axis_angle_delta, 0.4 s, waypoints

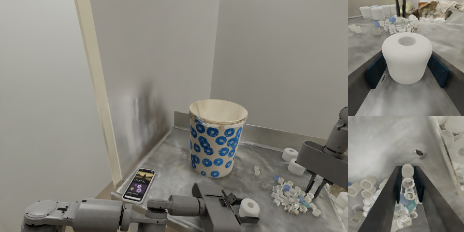R 498 -510 146, 0 0 -100, -84 -55 0, 17. L 417 -242 148, 20 -92 -34, -98 -21 0, 55. Base. Camera 51 -3 666, 90 2 -43, 2 -100 0

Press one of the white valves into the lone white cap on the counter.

right position: -0.2 -0.2 1.0; rotation: -0.83 0.56 0.01 0.4; gripper: 1.0
left gripper: 1.4
base: 0.0 0.0 0.0
